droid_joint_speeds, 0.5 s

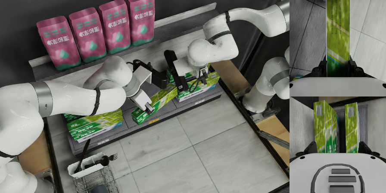R joints -10 -17 -1 49 -24 81 -1, 167 -256 246, 31 -34 -89, -94 1 -34, 88. L joints 13 -1 -1 57 -21 41 6, 84 19 228, -16 -34 -93, -91 -31 27, 34. Camera -322 210 1070, 47 -21 -86, -40 -92 1

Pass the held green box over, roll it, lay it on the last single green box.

[0.15, -0.05, 0.41, 0.12, -0.30, -0.06, 0.62, 0.00, 0.01, -0.22, 0.05, 0.02, -0.53, 0.21, -0.21, 0.74]
